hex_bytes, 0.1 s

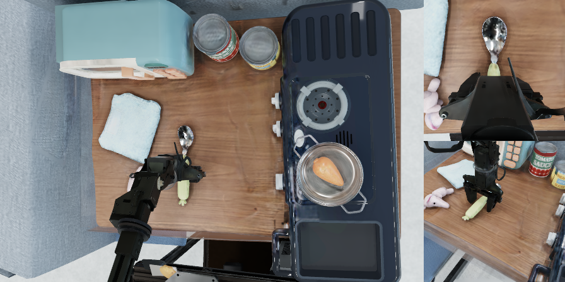R -250 732 -69, 0 100 1, 100 0 -3, 42. Camera 750, -26 97 -1, 97 26 0

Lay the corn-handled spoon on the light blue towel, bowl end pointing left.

8057FF7FD80780F804FFF
